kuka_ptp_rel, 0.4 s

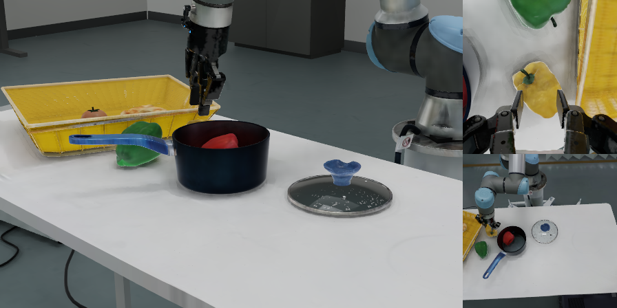R joints 114 -103 -111 -57 75 13, 557 25 101, 10 -23 -97, 17 -96 24, 41. Camera 835 1411 479, -23 -92 -32, -97 24 -1

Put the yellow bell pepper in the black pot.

PTP_REL {A1 -1.02, A2 -3.15, A3 4.05, A4 -1.25, A5 0.73, A6 7.20}
GRIP(40.0)
